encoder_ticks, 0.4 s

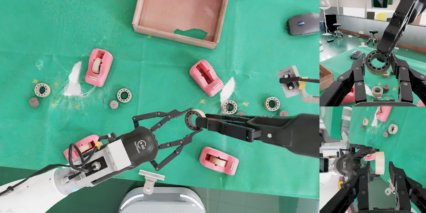R joints 97 -48 -79 33 -37 -83 60, 449 -85 215, 11 83 -55, 19 -56 -81, 33. L joints -56 65 57 -30 8 73 46, 448 -59 210, 43 -90 5, -90 -43 7, 42. Camera 451 2 709, 5 1 -100, 1 -100 -1
3151,1502,1150,2429,1623,1109,2733,33,1410,2787,2699,1702,2142,2882,2577,42

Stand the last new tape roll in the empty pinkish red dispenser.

3147,1502,1150,2438,1623,1118,2735,4,1410,2787,2699,1702,2142,2883,2577,31
